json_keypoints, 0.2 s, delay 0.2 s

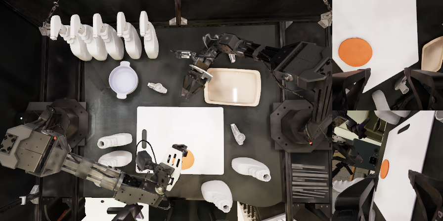R 112 -38 94, -82 54 -19, 39 28 -88, 47. L -105 -23 135, 36 -28 -89, 87 -24 43, 57. Camera 2 -16 856, 7 7 -100, 1 -100 -7
{"right": {"points": [210.2, -102.2, 117.5, 98.7, -47.1, 123.5, 124.8, -28.4, 64.7]}, "left": {"points": [-147.5, 10.3, 241.8, -71.2, -32.3, 151.1, -138.0, -13.7, 118.6]}}

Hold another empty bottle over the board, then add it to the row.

{"right": {"points": [222.9, -93.4, 107.5, 112.3, -35.6, 109.1, 148.1, -6.2, 59.0]}, "left": {"points": [-195.2, -5.0, 247.0, -129.2, -53.2, 151.0, -203.2, -46.8, 128.3]}}
